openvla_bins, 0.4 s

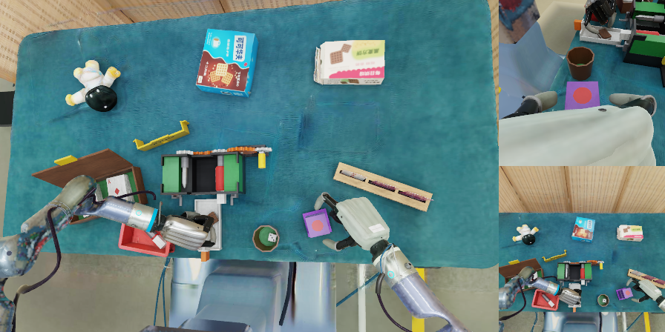R 168 133 751, -67 28 69, -24 -96 16, 66, tips -9 89 128, -19 149 140, -25 92 89, -46 87 89, -60 89 72. L -122 152 898, 18 2 98, 73 67 -15, 42, tips 27 92 116, 48 137 134, 43 85 81, 56 87 66, 71 88 55. Camera 906, -19 -10 -98

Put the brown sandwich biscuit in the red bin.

128 128 128 128 128 128 160 128 128 128 128 128 128 128 128 128 128 128 128 128 128 128 130 128 136 128 128 127 33 127 129 126 128 123 127 128 128 128 128 128 128 128 128 128
